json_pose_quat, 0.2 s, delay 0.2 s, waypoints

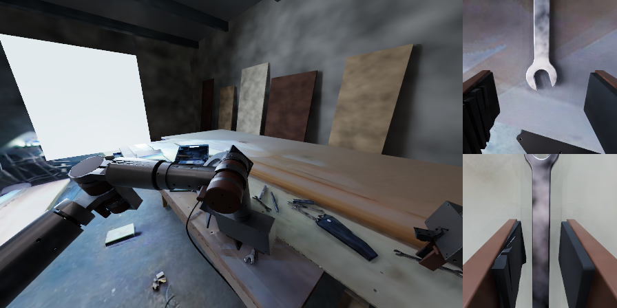R 441 -507 45, 16 19 -97, 79 -61 1, 20. L 478 -45 52, 22 -14 -96, -54 -84 0, 51. Base. Camera 132 -2 437, 96 0 -29, 0 -100 -2
{"right": {"position": [0.441, -0.507, 0.045], "rotation": [0.051, -0.890, -0.438, -0.115], "gripper": 0.020}, "left": {"position": [0.478, -0.045, 0.052], "rotation": [0.037, 0.952, -0.277, 0.128], "gripper": 0.051}, "base": [0.000, 0.000, 0.000]}

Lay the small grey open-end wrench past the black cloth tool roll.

{"right": {"position": [0.443, -0.505, 0.039], "rotation": [0.049, -0.889, -0.441, -0.110], "gripper": 0.000}, "left": {"position": [0.478, -0.044, 0.051], "rotation": [0.040, 0.951, -0.277, 0.130], "gripper": 0.050}}
